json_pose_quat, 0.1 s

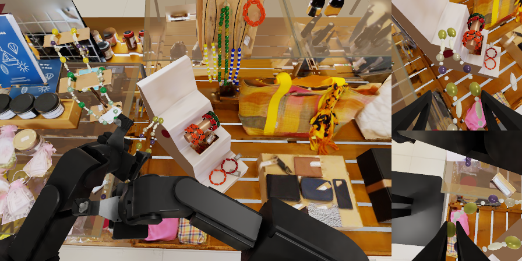R 284 -4 348, -6 57 -82, 100 10 -1, 11. L 453 -22 346, 58 -37 -73, -55 -83 -1, 64. Camera 194 -187 889, 50 2 -87, 1 -100 -2
{"right": {"position": [0.284, -0.004, 0.348], "rotation": [0.225, -0.642, -0.705, -0.200], "gripper": 0.011}, "left": {"position": [0.453, -0.022, 0.346], "rotation": [0.101, 0.889, -0.271, 0.355], "gripper": 0.064}}

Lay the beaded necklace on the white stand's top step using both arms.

{"right": {"gripper": 0.000}, "left": {"position": [0.447, -0.010, 0.383], "rotation": [0.107, 0.885, -0.271, 0.364], "gripper": 0.066}}
